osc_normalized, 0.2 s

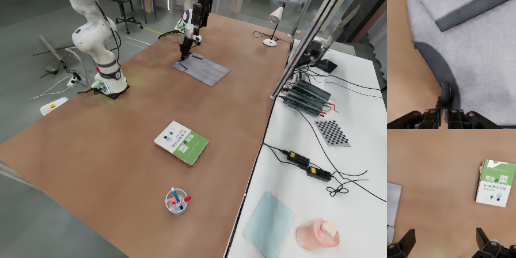R 546 -447 485, -4 -1 -100, 11 -99 0, 87. L 197 37 24, -22 -20 -95, 90 -42 -12, 11. Camera 834 -1101 777, -23 55 -80, 89 46 7

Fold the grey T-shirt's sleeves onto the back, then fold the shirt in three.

[0.000, 0.000, 0.000, 0.000, 0.000, 0.000, -1.00, 0.014, -0.001, 0.098, -0.053, 0.023, 0.014, 1.00]
